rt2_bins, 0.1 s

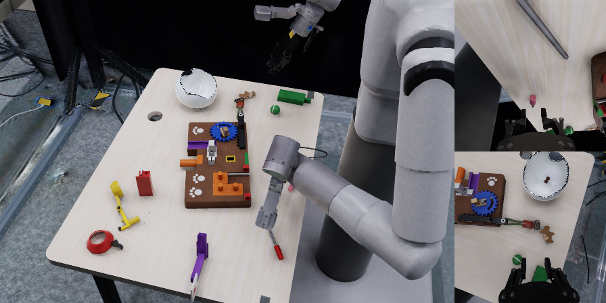R 310 -302 152, 47 17 -87, 34 -94 0, 34. L 190 49 47, -10 -49 -86, 98 -19 0, 28. Camera 167 853 984, 17 -67 -72, -97 -24 0

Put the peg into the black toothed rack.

0 128 128 128 128 128 128 132 129 127 125 129 127 128 154
